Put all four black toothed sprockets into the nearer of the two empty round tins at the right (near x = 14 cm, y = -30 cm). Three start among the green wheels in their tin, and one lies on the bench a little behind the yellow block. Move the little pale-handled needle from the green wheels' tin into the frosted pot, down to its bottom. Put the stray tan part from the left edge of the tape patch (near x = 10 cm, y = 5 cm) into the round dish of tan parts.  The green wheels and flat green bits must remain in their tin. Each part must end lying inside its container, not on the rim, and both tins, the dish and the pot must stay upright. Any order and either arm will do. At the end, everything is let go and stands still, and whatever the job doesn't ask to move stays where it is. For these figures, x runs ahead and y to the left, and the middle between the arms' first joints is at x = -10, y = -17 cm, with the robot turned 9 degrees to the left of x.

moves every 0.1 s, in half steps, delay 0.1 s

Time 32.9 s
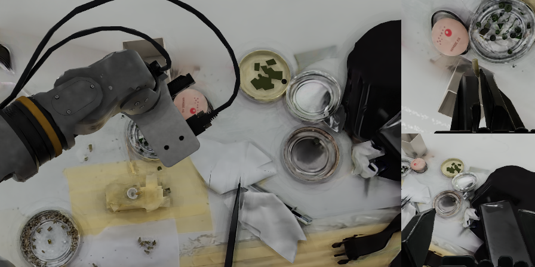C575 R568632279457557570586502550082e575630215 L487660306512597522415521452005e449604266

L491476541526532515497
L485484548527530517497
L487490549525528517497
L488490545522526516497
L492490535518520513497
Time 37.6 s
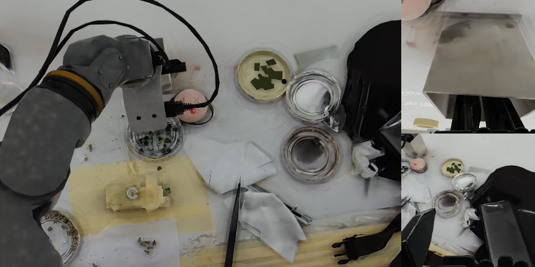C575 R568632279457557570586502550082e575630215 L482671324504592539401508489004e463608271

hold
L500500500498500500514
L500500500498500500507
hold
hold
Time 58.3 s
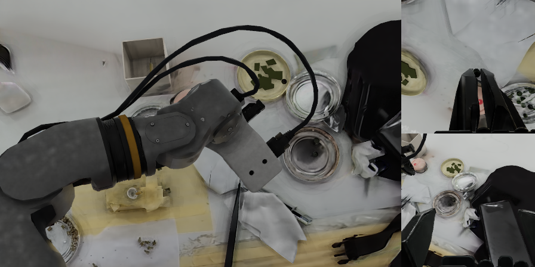C575 R568632279457557570586502550082e575630215 L511667295513598512426518435006e464613270

L574494509509470483496
L573496511507470483496
L573496511507470483496
L547496512506480489496
L541502511506482491496
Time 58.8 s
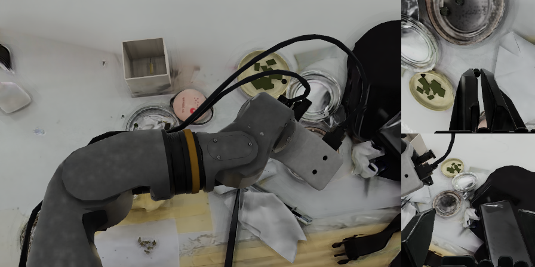C575 R568632279457557570586502550082e575630215 L528667295521596519442527423006e477617270

L541508509506484491496
L543510508506484489496
L527504509505490493496
L517508509505494495496
L515514505505496497496
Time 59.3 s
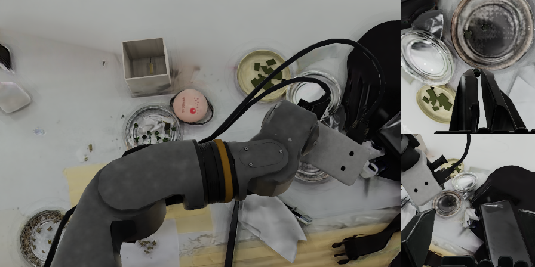C575 R568632279457557570586502550082e575630215 L535669296523594523453532417006e484620267

L518516501
L515514505505498497496
L511512504
L512512502
L514512500504500499496
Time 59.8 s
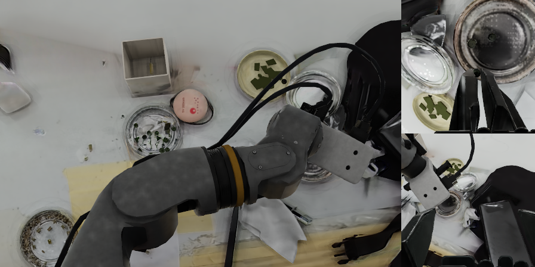C575 R568632279457557570586502550082e575630215 L537673297524594525457533416006e487622266

L512512500
L508506501
L504502501
L506500499
L507498497
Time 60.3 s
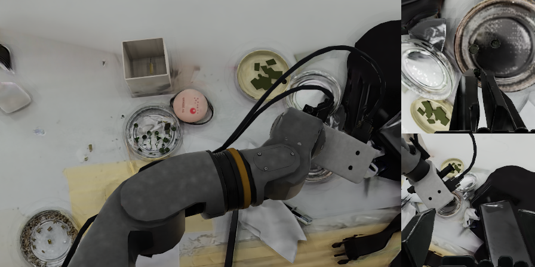C575 R568632279457557570586502550082e575630215 L538674297524594525459534415006e489622265

L506498499
L507498497
L505498497
L505500497
L505498497
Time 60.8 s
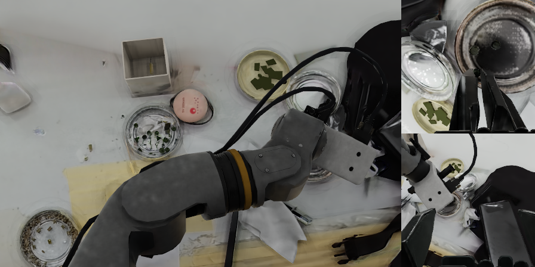C575 R568632279457557570586502550082e575630215 L539674297524593526458535416006e489622265

hold
hold
L500500500500500498514
L500500500500500498507
hold
hold
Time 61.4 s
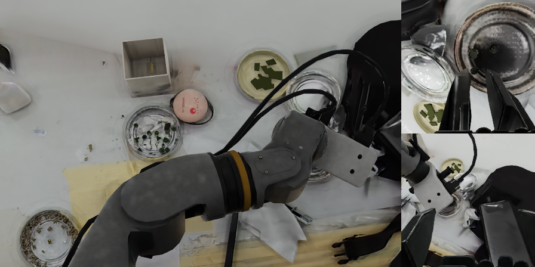C575 R568632279457557570586502550082e575630215 L539674297525593526457535417014e489623265

hold
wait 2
L494474499496494497500
L486450500494490497500
L466446498491482494500
L448460493488478490500
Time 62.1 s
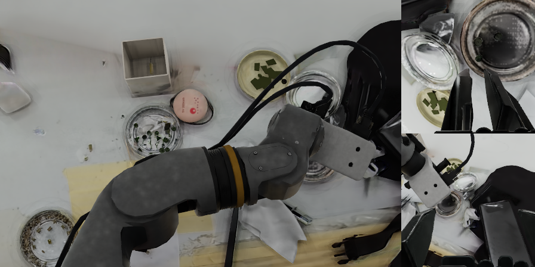C575 R568632279457557570586502550082e575630215 L537669298525593527461535415013e486621266

L437476489486476489500
L435486487484476489500
L437490489484476487500
L435490490486474487500
L434490492486474489500
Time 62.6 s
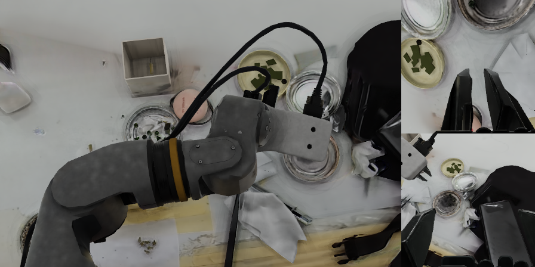C575 R568632279457557570586502550082e575630215 L521666298526594523482529406013e472622268

L434488492486474489500
L434490492486476489500
L434490494486476487500
L436488495486476487500
L436488495486474487500
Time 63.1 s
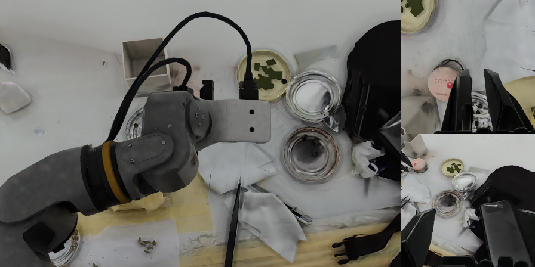C575 R568632279457557570586502550082e575630215 L504665297527594520504520402013e458624265

L436488495486474489500
L434490496486474489500
L434490496486476489500
L434490496486476489500
L462490497491486492500
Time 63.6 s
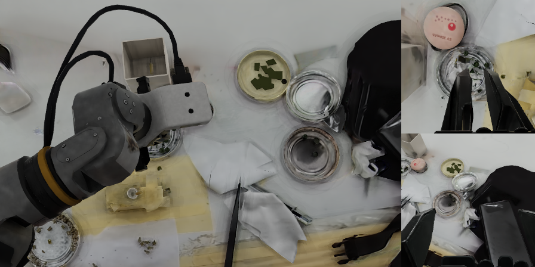C575 R568632279457557570586502550082e575630215 L487664297528595516525509404013e447624259

L465498500491486492500
L464504500491484492500
L457508501491482492500
L473502501495488495500
L489510502495492495500
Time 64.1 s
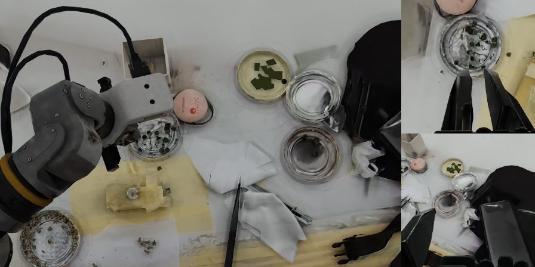C575 R568632279457557570586502550082e575630215 L478664297530594515537503407013e443624255

L499516504496494497500
L501520504496494497500
L501516504
L499516504
L502516502496496497500
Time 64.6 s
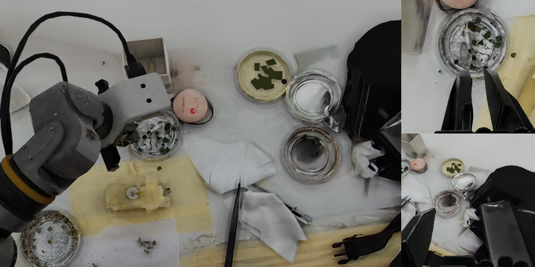C575 R568632279457557570586502550082e575630215 L478668297531594514540500408013e443625255

L502516502
L502514502
L500508502
hold
hold
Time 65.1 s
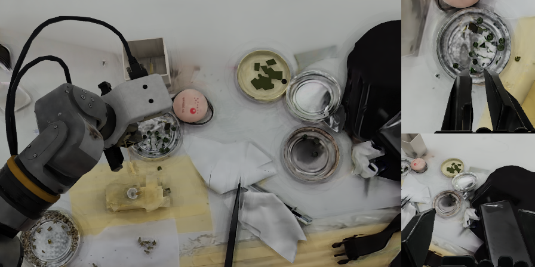C575 R568632279457557570586502550082e575630215 L478670297531594513541499409013e444627255

hold
L500508498500484498500
L501516496501468496500
L503518496501464496500
L503510505503472496500
L503504507504484499500
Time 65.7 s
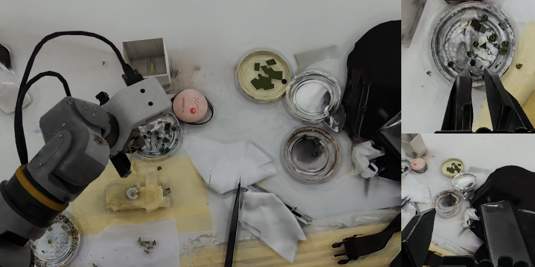C575 R568632279457557570586502550082e575630215 L479674296531594517555497416013e446631253

L501504506504492501500
L501506506
L503508505
L501510504
L499508504
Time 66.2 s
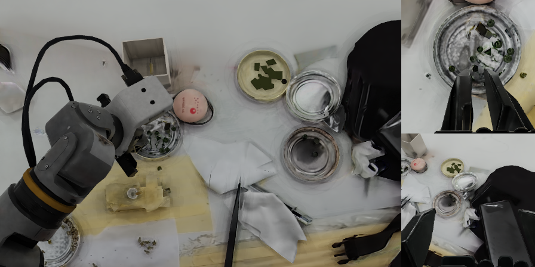C575 R568632279457557570586502550082e575630215 L479676297530593520559498419013e448633252

L501506506
L499504504
hold
hold
hold
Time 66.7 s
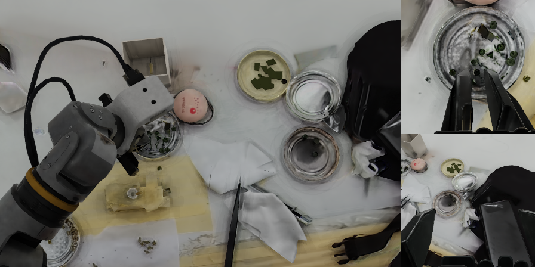C575 R568632279457557570586502550082e575630215 L480677298530593520559498420013e448633253

L498500502500500502488
L500500500500500502488
hold
hold
hold
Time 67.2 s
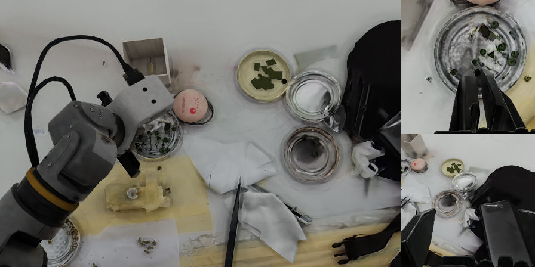C575 R568632279457557570586502550082e575630215 L480677298530593520559498420006e448633253

hold
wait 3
L502472500502508500496
L506444499506516503496
L531438497511528506496
L555452489511536506496
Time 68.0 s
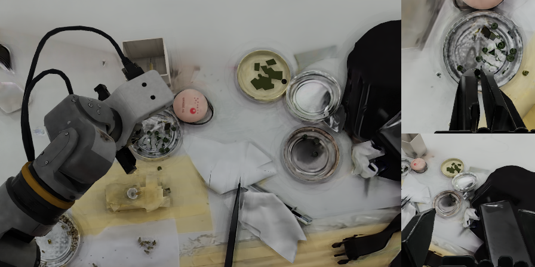C575 R568632279457557570586502550082e575630215 L479671299527594522555503417006e448631255

L571476486511540508496
L577488487513540508496
L579496490514540511496
L574496493516540511496
L574498493516540511496
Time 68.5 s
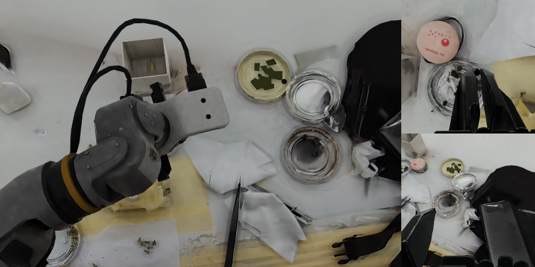C575 R568632279457557570586502550082e575630215 L496666296528594521528513405006e453627261

L576500493514540511496
L576500493514536511496
L574500495514534511496
L572500496511520508496
L571500498505508505496
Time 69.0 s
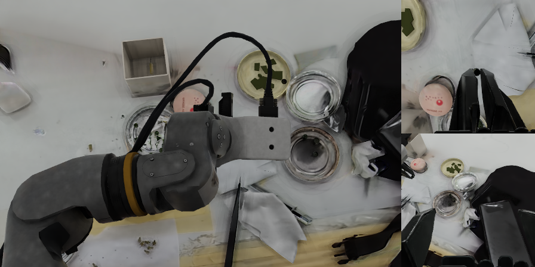C575 R568632279457557570586502550082e575630215 L513666293528593523498524403006e465626265

L571502498
L567502502504494503496
L538502505504494503496
L532508506504494503496
L534512504
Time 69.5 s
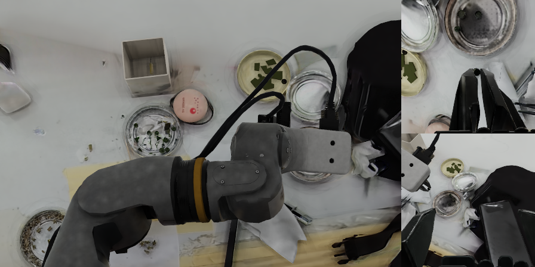C575 R568632279457557570586502550082e575631215 L528667291527593524495526404006e479625266

L542514501
L524510504
L516516503
L512520502
L514520498
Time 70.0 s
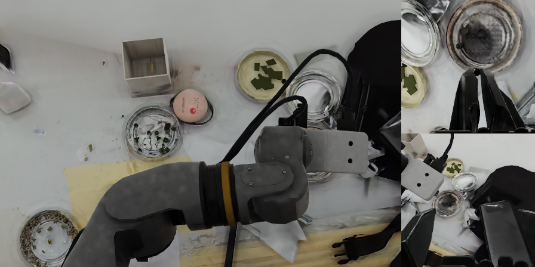C575 R568632279457557570586502550082e575631215 L534669291525593525497527404006e485626264

L512518500
L512516500
L513516498
L513516498
L511514498
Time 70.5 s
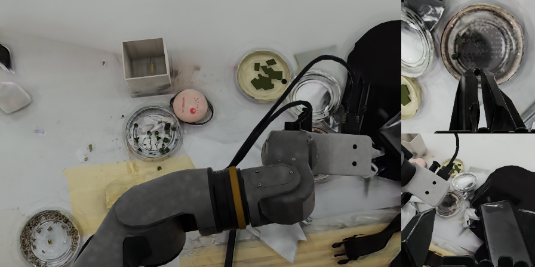C575 R568632279457557570586502550082e575631215 L536673291525593525497527404006e488627262

L508510499
L504506499
L505502497
L505502497
L505502497
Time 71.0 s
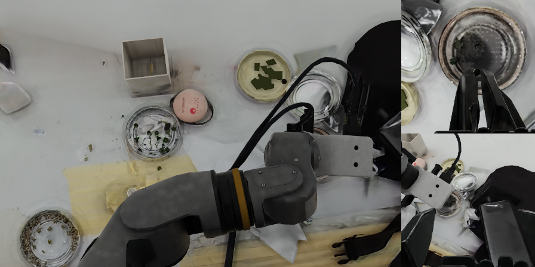C575 R568632279457557570586502550082e575631215 L537674291525593525497527404006e489628262

L505502497
hold
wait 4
L500500500502500500514
L500500500502500500508
hold
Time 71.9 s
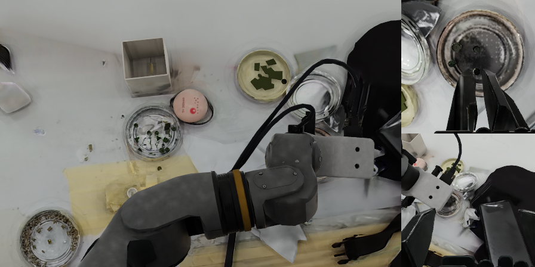C575 R568632279457557570586502550082e575631215 L537675291526593526497527404012e489628261

hold
hold
hold
hold
L500474500
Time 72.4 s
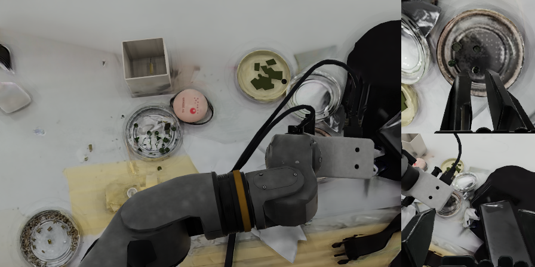C575 R568632279457557570586502550082e575631215 L537674291526593526497528404014e489627262

L500448500
L500430500
L498430500
L499458496
L497484495
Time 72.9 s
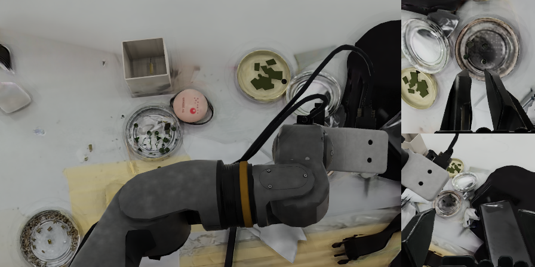C575 R568632279457557570586502550082e575631215 L538663292525593528496530405014e489622265

L496498497
hold
hold
hold
hold
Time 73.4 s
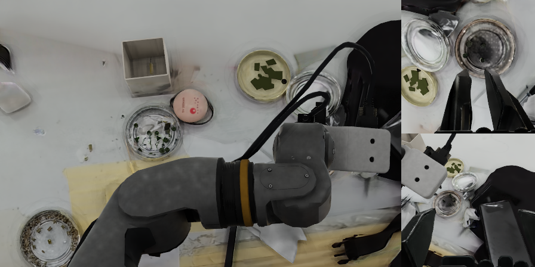C575 R568632279457557570586502550082e575631215 L538662291526593526496528404014e489621265

hold
hold
hold
hold
hold
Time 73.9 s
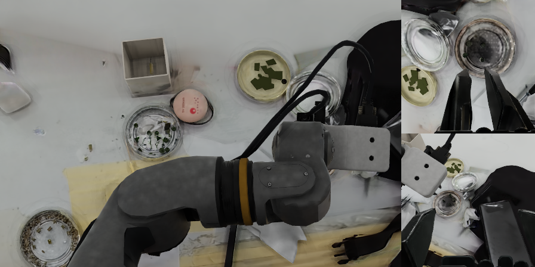C575 R568632279457557570586502550082e575631215 L537662291526593526496528404014e489621265

hold
hold
hold
hold
hold
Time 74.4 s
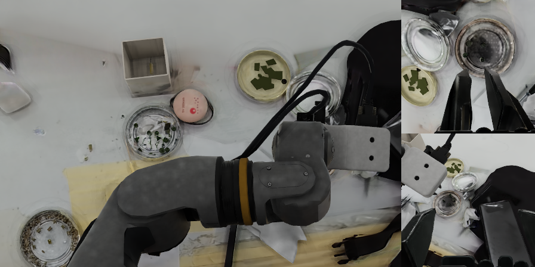C575 R568632279457557570586502550082e575631215 L537662291526593526497528404014e489621265

hold
hold
hold
hold
hold
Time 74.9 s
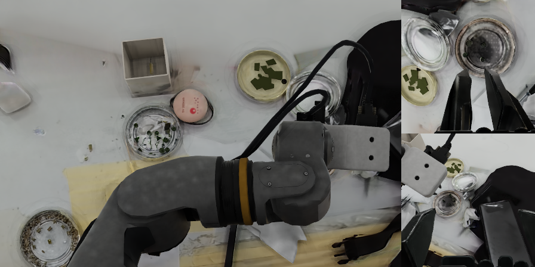C575 R568632279457557570586502550082e575631215 L537662291526593526497528404014e489621265

done
